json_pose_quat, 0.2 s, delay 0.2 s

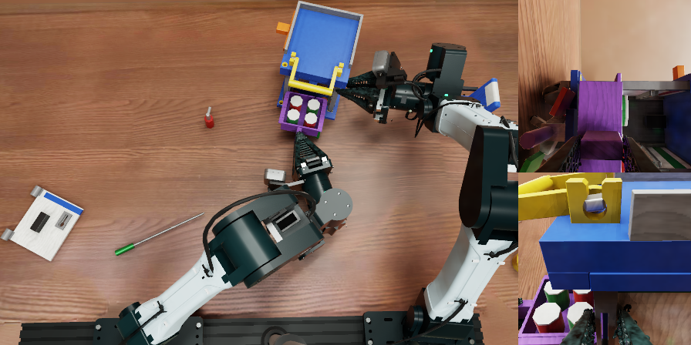R 450 -133 142, 27 95 -17, 96 -28 1, 12. L 371 -46 76, 96 27 0, 0 -1 100, 22. Camera 18 46 899, 33 -1 -95, -3 -100 0
{"right": {"position": [0.450, -0.133, 0.142], "rotation": [0.383, -0.610, -0.464, -0.516], "gripper": 0.012}, "left": {"position": [0.371, -0.046, 0.076], "rotation": [0.425, 0.431, 0.558, 0.567], "gripper": 0.022}}

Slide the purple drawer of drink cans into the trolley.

{"right": {"position": [0.450, -0.135, 0.142], "rotation": [0.380, -0.609, -0.466, -0.518], "gripper": 0.000}, "left": {"position": [0.372, -0.046, 0.076], "rotation": [0.428, 0.433, 0.557, 0.565], "gripper": 0.010}}
